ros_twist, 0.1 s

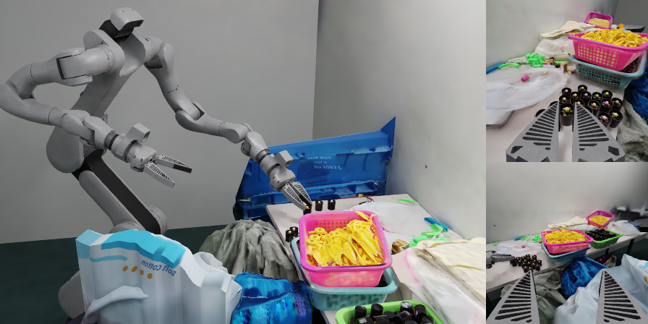R 340 -259 284, 93 1 -36, 1 -100 1, 119. L 671 81 91, 77 -41 -49, -47 -88 -1, 25. Camera 1068 -1665 907, -32 88 -34, 94 34 0

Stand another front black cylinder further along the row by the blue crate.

right_twist: {linear: {x: 0.000, y: 0.000, z: 0.000}, angular: {x: 0.00, y: 0.00, z: 0.00}}
right_gripper: {position: 0.119}
left_twist: {linear: {x: -0.033, y: 0.143, z: -0.018}, angular: {x: -0.02, y: 0.01, z: 0.69}}
left_gripper: {position: 0.018}
